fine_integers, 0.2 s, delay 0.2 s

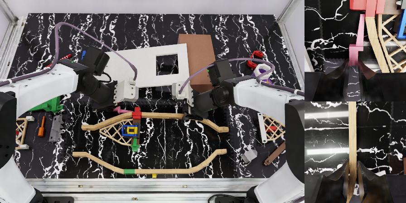R 291 -132 21, 2 71 -71, 100 -3 0, 13. L 319 118 22, 2 -47 -88, -100 0 -2, 13. Camera -10 -11 724, 45 -1 -89, 0 -100 1
29083,-13234,2135,-17948,-17317,-7389,1320,31886,11837,2169,19504,-19631,5029,1345

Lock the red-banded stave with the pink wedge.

29105,-13235,2157,-17932,-17318,-7409,0,31878,11455,2209,19125,-19529,4953,0
